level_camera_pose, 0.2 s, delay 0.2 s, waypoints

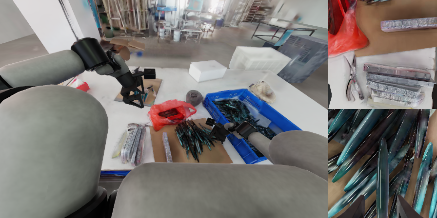R 328 620 362, -34 92 18, 50 2 86, 28. L -85 319 365, 42 91 4, 9 0 -100, 89. Base. Camera 676, 3 72 69, 100 -4 0
R582655341466592518550502586028 L479580341542591504509500400089 B500500500

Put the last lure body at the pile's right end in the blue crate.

R581661341465592517549503587029 L479580341542591503509500400089 B500500499
